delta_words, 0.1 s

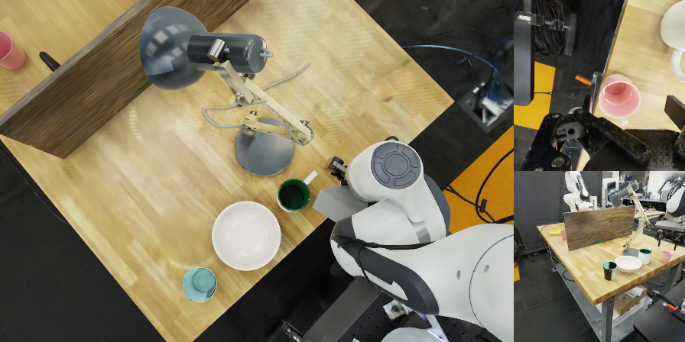R 208 960 107, 3 100 2, -83 1 55, 88. Camera 1064, 0 99 14, 100 0 0

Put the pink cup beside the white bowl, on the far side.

R right 15 down 2 away 14 tipnear 2 ccw 3 tipleft 2 open 1
